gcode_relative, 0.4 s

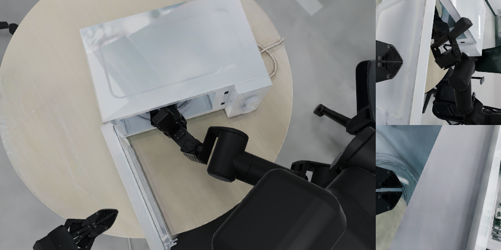R 509 -79 109, 93 -6 -37, 0 -99 16, 7. L 292 200 245, -10 -87 -48, -99 13 -1, 0. Camera 184 55 1097, 17 -16 -97, -67 -74 0

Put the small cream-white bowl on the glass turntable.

T1 G91 G1 X2.7 Y0.1 Z-8.1 A0.0 B0.1 C-0.4 S0.0
T2 G91 G1 X-2.5 Y-6.9 Z-18.6 A-0.1 B0.1 C-0.1 S0.0
